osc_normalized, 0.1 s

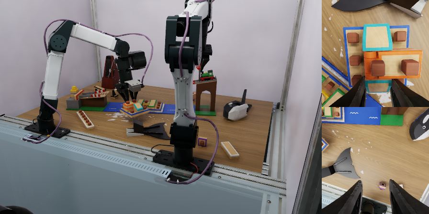R 255 -257 263, 27 12 -95, 35 -94 -2, 35. L 241 34 89, -11 -24 -96, -89 46 -1, 30. Camera -722 -550 503, 85 38 -37, 41 -91 0

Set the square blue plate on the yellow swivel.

[0.000, 0.000, 0.000, 0.000, 0.000, 0.000, 0.23, 0.102, 0.015, 0.041, -0.008, -0.004, 0.162, 0.58]
